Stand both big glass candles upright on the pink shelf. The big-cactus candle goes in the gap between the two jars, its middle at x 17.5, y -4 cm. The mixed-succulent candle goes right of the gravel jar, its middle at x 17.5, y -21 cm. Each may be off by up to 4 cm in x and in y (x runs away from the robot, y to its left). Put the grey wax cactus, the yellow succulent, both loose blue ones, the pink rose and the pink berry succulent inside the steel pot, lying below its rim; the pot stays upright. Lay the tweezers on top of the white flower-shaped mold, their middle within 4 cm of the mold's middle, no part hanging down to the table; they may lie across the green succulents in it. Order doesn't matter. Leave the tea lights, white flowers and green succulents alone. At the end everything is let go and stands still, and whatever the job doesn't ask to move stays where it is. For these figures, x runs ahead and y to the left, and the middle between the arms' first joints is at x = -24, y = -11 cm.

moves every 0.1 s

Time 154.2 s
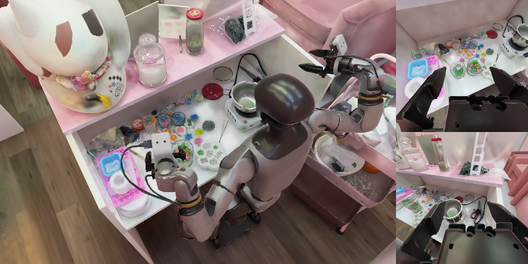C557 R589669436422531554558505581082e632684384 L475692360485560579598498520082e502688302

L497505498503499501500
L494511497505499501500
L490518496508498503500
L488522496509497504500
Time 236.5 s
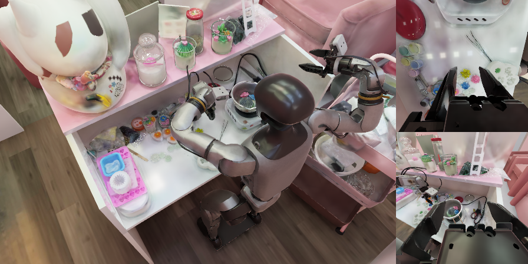C557 R589669436422531554558505581082e632684384 L513729420522597512549500413040e489681374

L482519492498500503500
L485515493498500503500
L487514494
L486515494499500502500
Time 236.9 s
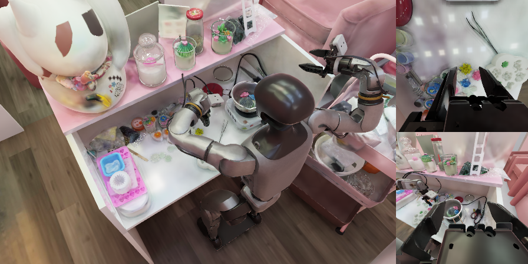C557 R589669436422531554558505581082e632684384 L507737416518598509548499412040e487684371

L488512495
L490509496499500501500
L491507497
L492506497499499501500
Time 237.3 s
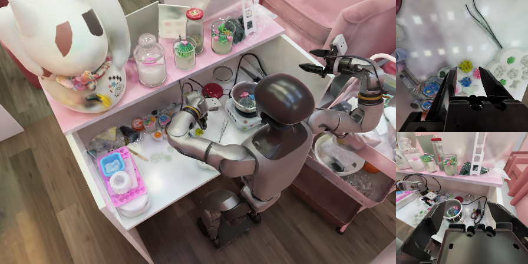C557 R589669436422531554558505581082e632684384 L505740414517598508546499411040e486685370

L492506497
L493506497
L493506498499498501500
L493505498
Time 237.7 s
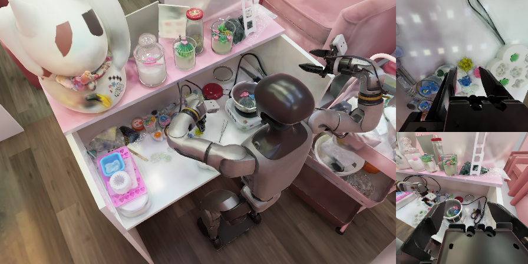C557 R589669436422531554558505581082e632684384 L503742413516598507547499412040e485686369

L494503499
L497501499
L497500500
L497500500
L497501500
L497500500
L498500500
L498500500
L498500500
L498500500
L498500500
L498500500
L498500500
hold
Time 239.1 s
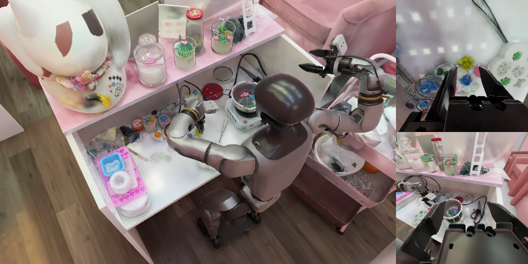C557 R589669436422531554558505581082e632684384 L502742413516599507547499412040e485686369

hold
hold
L500506501500502500500
L501512501500504500500
L501514502500506500500
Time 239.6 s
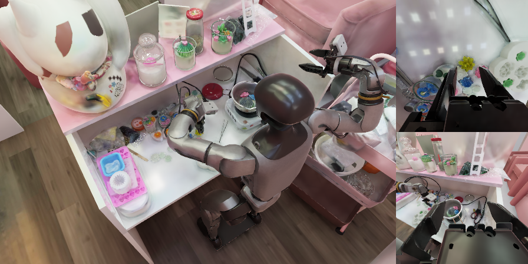C557 R589669436422531554558505581082e632684384 L502745413516598506546498411040e486687369

L500510501500504500500
L500508501
L500507500
L501508500
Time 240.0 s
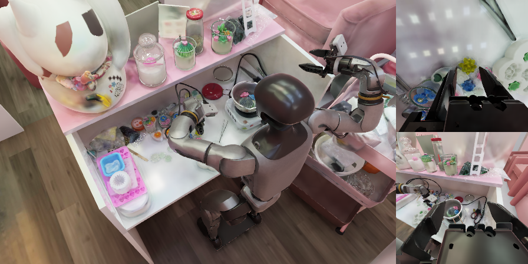C557 R589669436422531554558505581082e632684384 L502748414517598506544498410040e486689369

L501508500
L501508500
L500507500
L501506500
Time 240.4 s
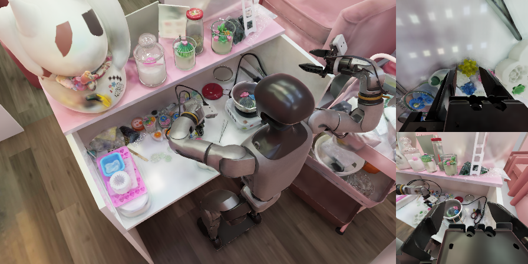C557 R589669436422531554558505581082e632684384 L502750414517598506544498410040e487690369

L501503500
hold
hold
hold
L501501500500501501460
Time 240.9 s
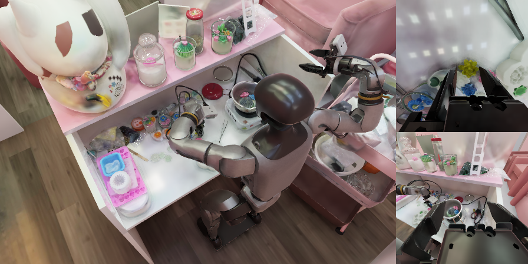C557 R589669436422531554558505581082e632684384 L502751414516598506544498410036e487691369

L500501500500501501460
L500501500500500500468
L500500500500500500468
L500500500500500500468
L500492500
L500483500
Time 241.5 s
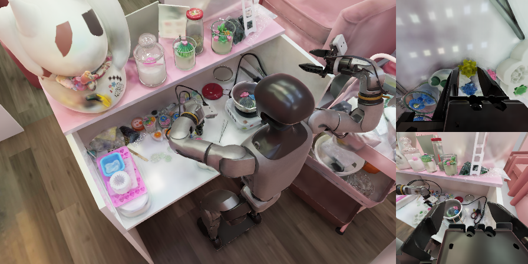C557 R589669436422531554558505581082e632684384 L501749414515599506544499410032e487690370

L510467504501501499490
L521457508502502497490
L533451511503503494490
L539450513504504493490
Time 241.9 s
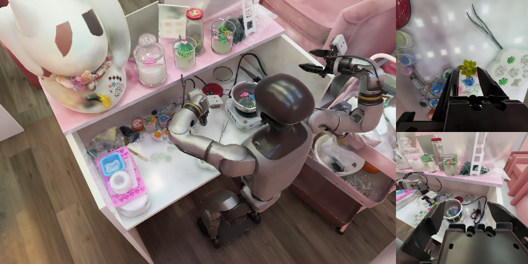C557 R589669436422531554558505581082e632684384 L507735418517598510541502409032e487683372

L542449515505504493490
L541449516505504493490
L541450516505503492490
L541450516504502491490
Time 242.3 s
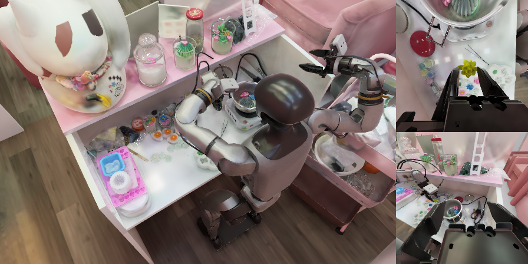C557 R589669436422531554558505581082e632684384 L522717424524596515536506407032e493675379

L539462516504501492490
L539474515503502493490
L537482514503501493490
L522487510502500495490
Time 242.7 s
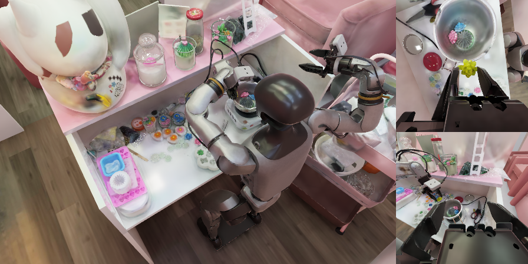C557 R589669436422531554558505581082e632684384 L535709429531593518533507406032e501671384

L523497509501500496490
L528506511501500496490
L538510513502502496490
L523506510501500496490
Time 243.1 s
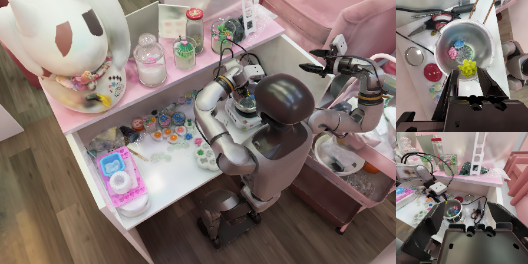C557 R589669436422531554558505581082e632684384 L545711432535592519531507405032e508673388

L521510508501500497490
L521514508
L526517507501501498490
L520513507
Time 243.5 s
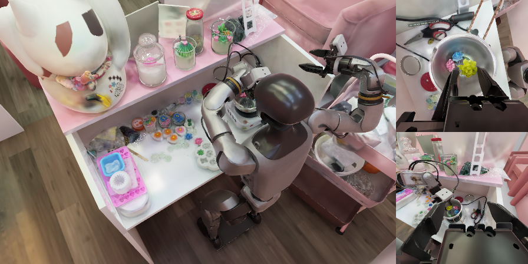C557 R589669436422531554558505581082e632684384 L554716435537591519531507405032e513677391

L511508505
L504509504
L501511502
L501512501
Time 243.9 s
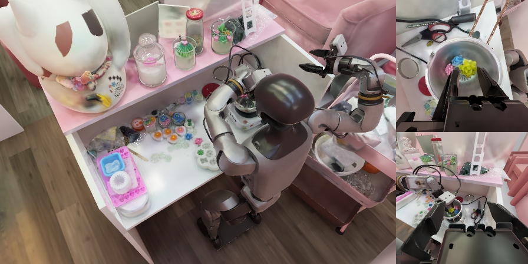C557 R589669436422531554558505581082e632684384 L555720436538590519532507405031e515679391

L500510500
L500509500
L501508500
L501508500
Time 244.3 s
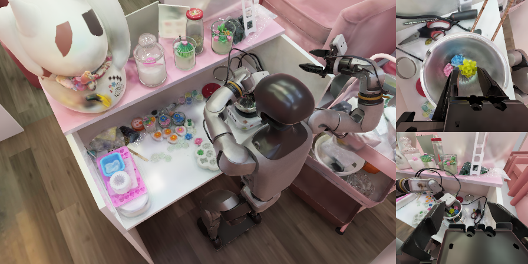C557 R589669436422531554558505581082e632684384 L555722436538591520532507406031e515681391

L501508499
L500507500
L501504500
L501502500
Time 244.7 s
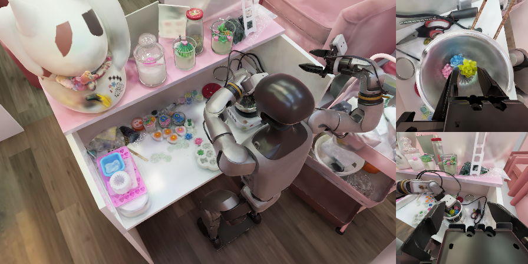C557 R589669436422531554558505581082e632684384 L555724436538591520532507406031e515683391

hold
hold
hold
L500501499500500500514
L500501499500500500512
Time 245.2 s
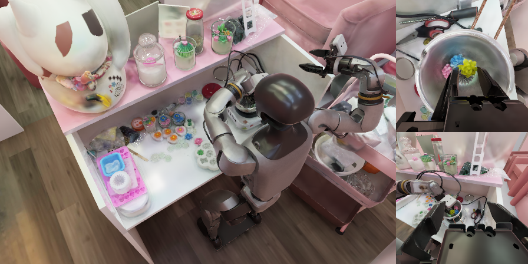C557 R589669436422531554558505581082e632684384 L555725436538591520532508405037e515683391

L501500499500500500510
hold
hold
hold
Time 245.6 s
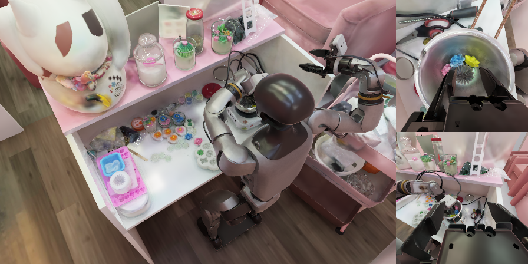C557 R589669436422531554558505581082e632684384 L555725436537591520532508406042e515682391

L501490500
L501480500
L498467499500501499500
L495460498499501499500
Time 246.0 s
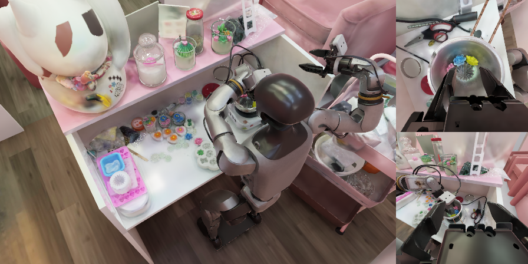C557 R589669436422531554558505581082e632684384 L555719436536591521531509405042e515679391

L482467494499506501500
L472478489499510502500
L464486488500512504500
L466493485500515505500
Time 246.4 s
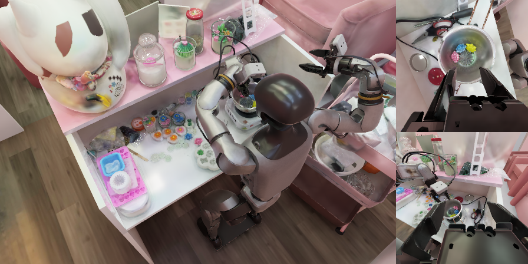C557 R589669436422531554558505581082e632684384 L544709434536592517522510403042e507672388

L465497484501516506500
L464500484501515505500
L468507481500516505500
L470513480500516505500
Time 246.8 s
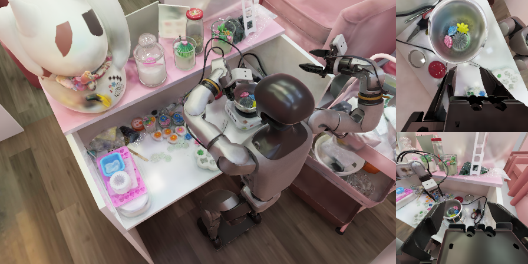C557 R589669436422531554558505581082e632684384 L531710428533594512504511401042e497672382

L472515480500516506500e479499482
L476520480499516505500e482500483
L480526478498516504500
L484528478497515502500
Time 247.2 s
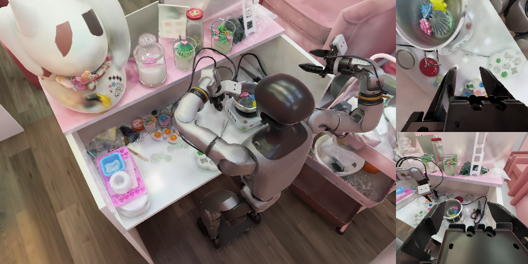C557 R589669436422531554558505581082e632684384 L523716422529596506488510401042e491673377

L483528479498515502500
L482527480499515502500
L483525481499514502500
L482525482498513502500e493505490
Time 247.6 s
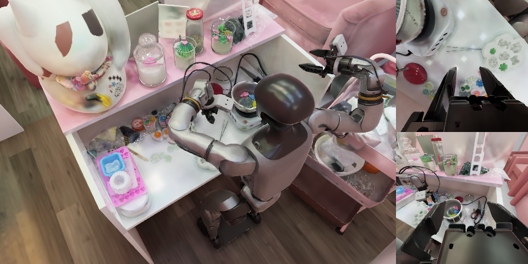C557 R589669436422531554558505581082e632684384 L516727413527596498470507405042e486678371

L479526482497512501500e494505491
L482521485497509500500
L481518488497507499500
L482516489497506500500
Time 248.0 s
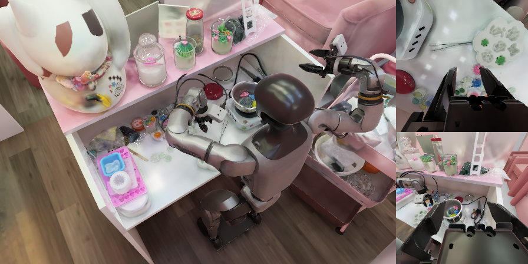C557 R589669436422531554558505581082e632684384 L510735408527596492459503409042e485680369

L481515490497505500500
L486509493498503500500
L488507494499502499500
L489506494499502499500e499497499
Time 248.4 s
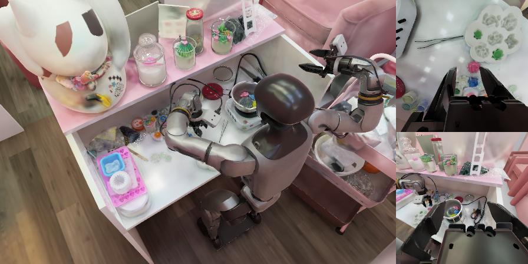C557 R589669436422531554558505581082e632684384 L506739405526596488454502411042e484682368

L489507494498502500500e500496500
L491506494
L495504495499500498500
L496503497499500498500
